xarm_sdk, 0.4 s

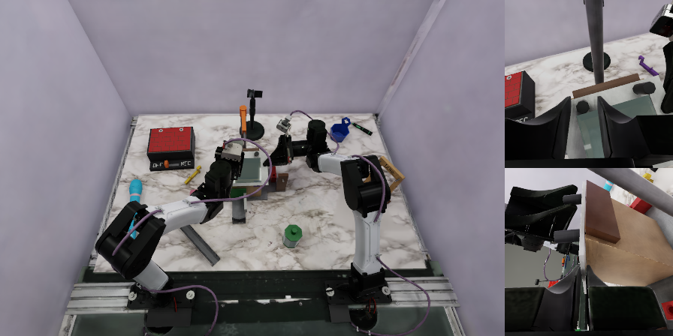R 402 -29 159, -9 100 -3, 45 2 -90, 5. L 410 88 198, 98 -19 -7, -20 -98 -10, 33. Camera -158 45 954, 56 -2 -83, -2 -100 2
right.set_servo_cartesian([402.1, -28.8, 159.5, -91.7, -26.4, 5.9])
right.set_gripper_position(48)
left.set_servo_cartesian([409.8, 88.1, 198.3, -124.0, -82.8, -67.2])
left.set_gripper_position(322)

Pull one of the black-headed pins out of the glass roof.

right.set_servo_cartesian([402.1, -28.8, 159.5, -91.6, -26.6, 5.9])
right.set_gripper_position(0)
left.set_servo_cartesian([410.0, 88.0, 196.0, -125.1, -82.5, -66.0])
left.set_gripper_position(279)
